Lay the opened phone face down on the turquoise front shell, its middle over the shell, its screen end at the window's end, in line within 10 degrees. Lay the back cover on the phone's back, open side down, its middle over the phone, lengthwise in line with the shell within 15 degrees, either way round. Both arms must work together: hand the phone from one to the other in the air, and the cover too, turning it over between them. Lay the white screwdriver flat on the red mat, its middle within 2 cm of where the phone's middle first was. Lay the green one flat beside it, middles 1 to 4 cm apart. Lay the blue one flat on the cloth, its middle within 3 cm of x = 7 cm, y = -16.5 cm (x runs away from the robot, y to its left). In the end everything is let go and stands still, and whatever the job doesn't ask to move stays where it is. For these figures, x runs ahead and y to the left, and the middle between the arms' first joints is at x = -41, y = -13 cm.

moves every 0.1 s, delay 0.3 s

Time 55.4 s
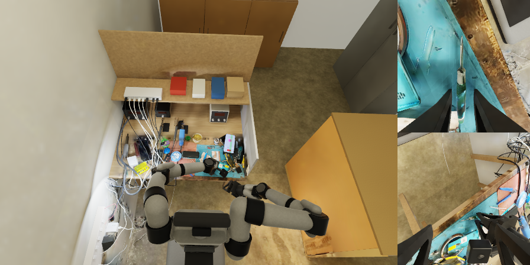C559 R550812335446582521424442529067e610708278 L527844374499600500447499415023e461751334

L502500500499500499477
L502500500499500499477
L502499500500500499490
L502499501500500499493
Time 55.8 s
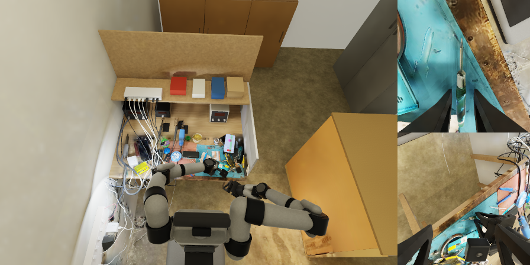C559 R550812335446582521424442529067e610708278 L528844374499600500447499415011e461752333

L501499501500500500493
L501499500500500500493
hold
hold
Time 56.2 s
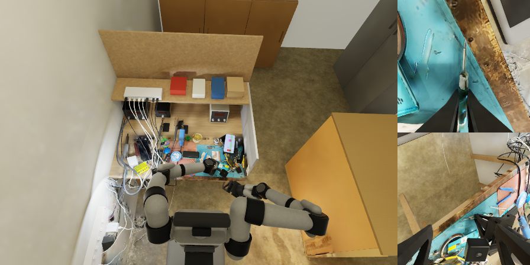C559 R550812335446582521424442529067e610708278 L528844374500600500447500415009e461752333

hold
L499496500
L500492500
L497484500500501500493
L494477500
L480477501499506501493
L471479501499511502493
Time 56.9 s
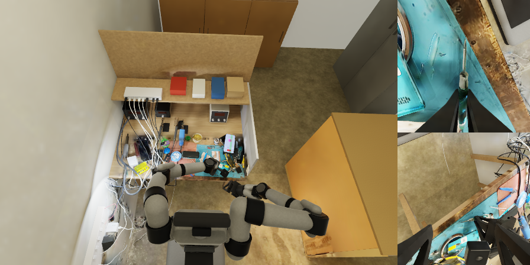C559 R550812335446582521424442529067e610708278 L530841374501600500446501416009e460750334

L455486502499517502493
L446493501499522502493
L437499500499525502493
L435500503501526502493
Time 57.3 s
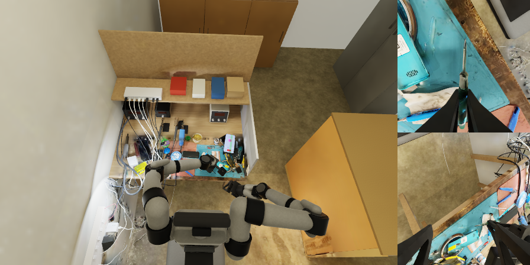C559 R550812335446582521424442529067e610708278 L522832375502600500433501425009e451742334

L436499504501527501493
L437499503501527501493
L435500504501526501493
L435501503500526502493
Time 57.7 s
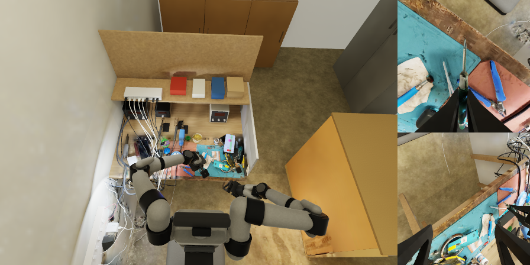C559 R550812335446582521424442529067e610708278 L501831375502600499410501457009e438733330

L445506502500521501493
L454510502500517501493
L469515502500511500493
L478519501500507500493
